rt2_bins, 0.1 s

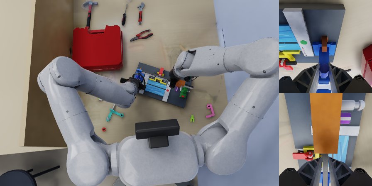R 369 -153 132, 9 19 -98, -90 43 0, 8. L 415 22 91, 60 -28 -74, 42 91 0, 14. Camera 22 50 1057, 30 -3 -95, -10 -99 0

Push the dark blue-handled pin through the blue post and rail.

0 128 128 128 128 128 128 255 127 128 128 128 128 128 255
